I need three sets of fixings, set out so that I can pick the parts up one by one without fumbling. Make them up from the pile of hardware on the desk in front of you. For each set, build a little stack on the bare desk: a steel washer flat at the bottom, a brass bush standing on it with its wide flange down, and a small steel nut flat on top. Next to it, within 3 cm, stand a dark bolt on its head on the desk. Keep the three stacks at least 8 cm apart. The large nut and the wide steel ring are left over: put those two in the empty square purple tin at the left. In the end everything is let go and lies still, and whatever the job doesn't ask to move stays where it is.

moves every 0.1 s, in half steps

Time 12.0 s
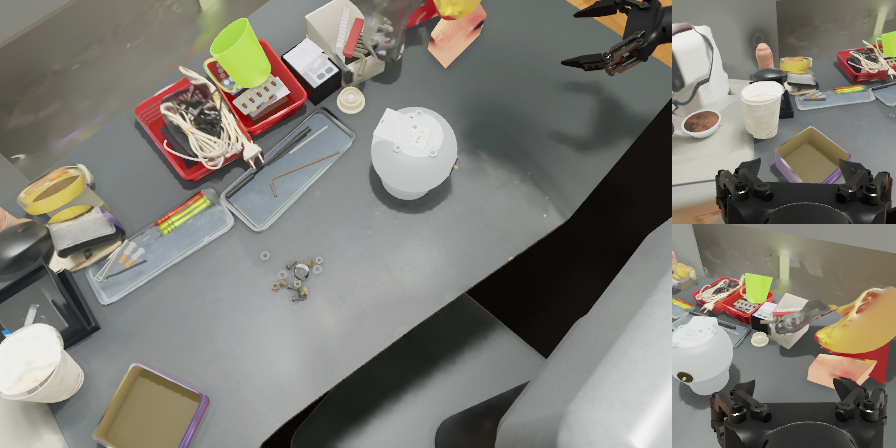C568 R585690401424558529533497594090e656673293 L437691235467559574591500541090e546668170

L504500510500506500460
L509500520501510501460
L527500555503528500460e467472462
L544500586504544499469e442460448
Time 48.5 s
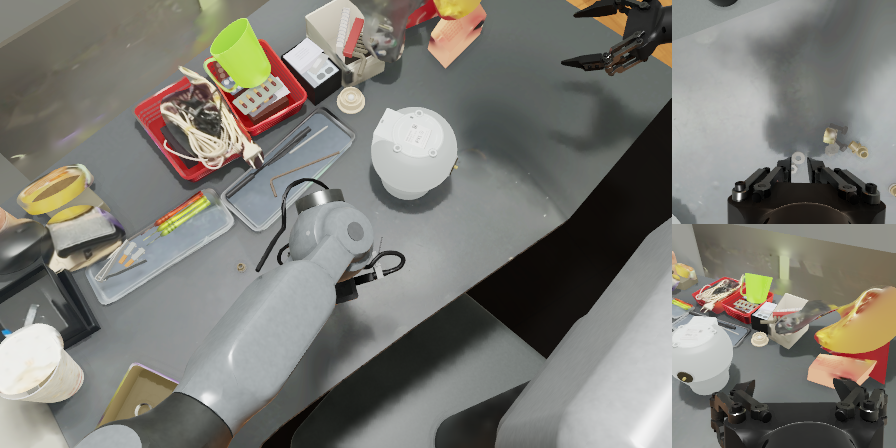C568 R585690401424558529533497594090e656673293 L491741327494598517405499469020e454639240

hold
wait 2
L499504501
L499508501
L500510500e494482517
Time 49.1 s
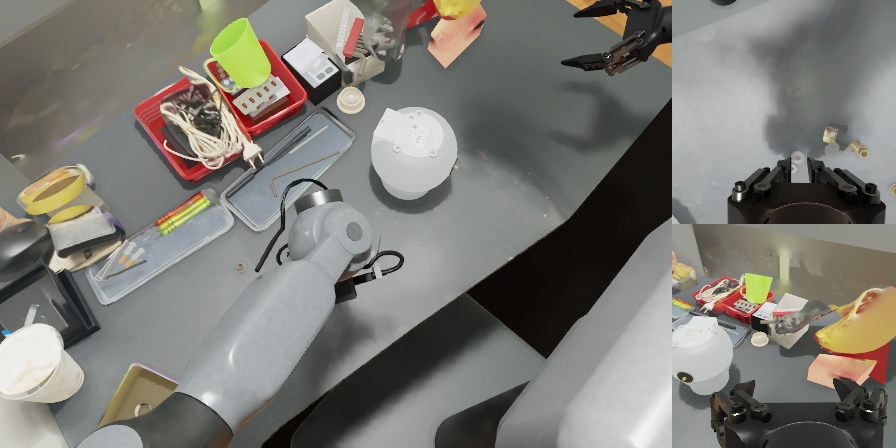C568 R585690401424558529533497594090e656673293 L491742327494598517405500469020e454639240

L503512500e493476521
L497508500
L499506499
hold
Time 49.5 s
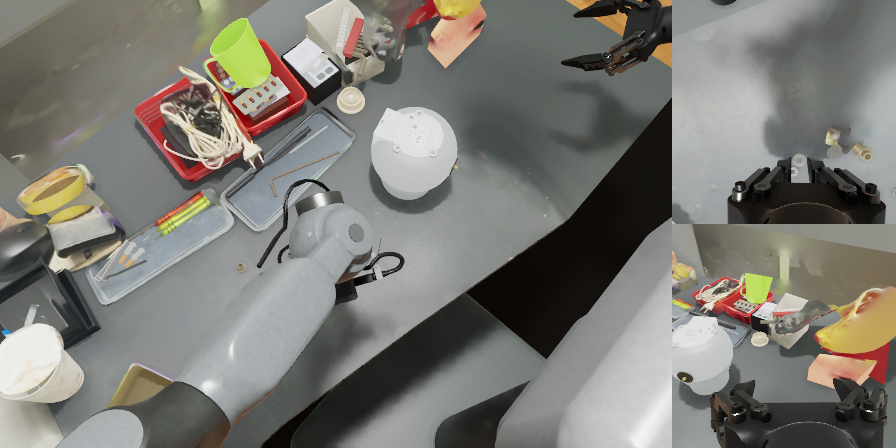C568 R585690401424558529533497594090e656673293 L491743327494598517405500469020e454636242

Le497488509
Le497488509
hold
hold
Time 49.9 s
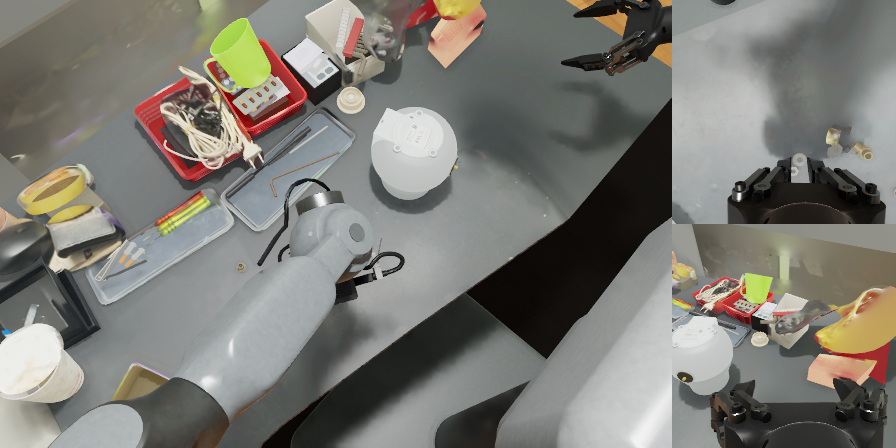C568 R585690401424558529533497594090e656673293 L491743328494598517405500470020e453635243

hold
L499502499499500499489
L499502499499500499489
L499500499500500500492
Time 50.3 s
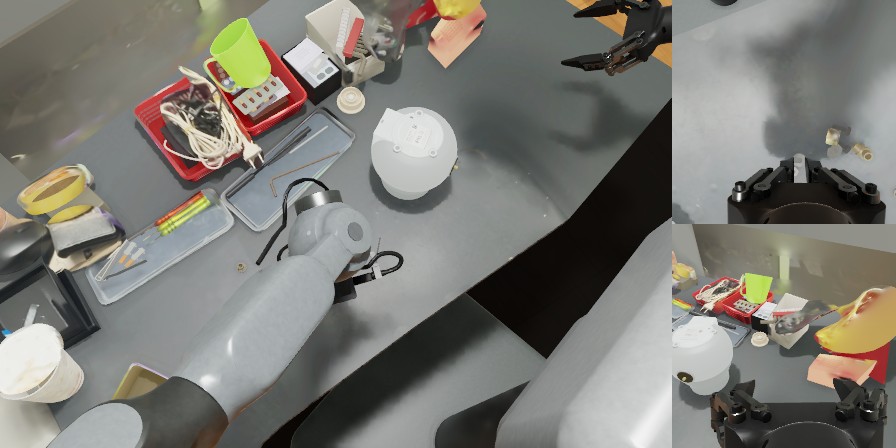C568 R585690401424558529533497594090e656673293 L491743328495598517405500469015e453635243

L499500499500500500495
L500500500500500500495
L500500500500500500495
L500500500500500500504
hold
L500492500
L500484500
L504468493500498500500
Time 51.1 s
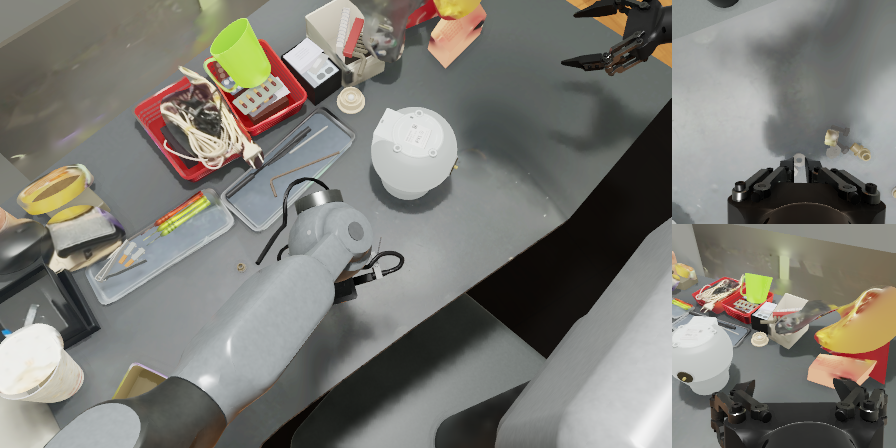C568 R585690401424558529533497594090e656673293 L491742326494599516405500469015e453634243

L508456486500494500500e487470496
L528464460503484500500e491486477
L543480430503476500500
L563506408500472497500
